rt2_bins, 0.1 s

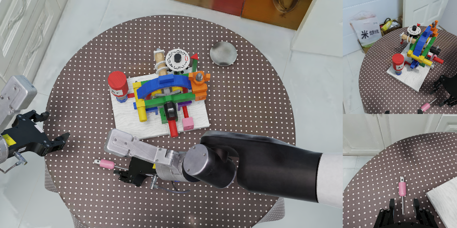R 345 111 58, 15 69 -71, 98 -20 0, 35. L 380 244 186, 51 -45 -73, -66 -75 0, 53. Camera 123 -6 1075, 32 2 -95, 6 -100 0

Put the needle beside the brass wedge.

0 128 128 128 128 128 128 129 128 128 128 128 128 128 58
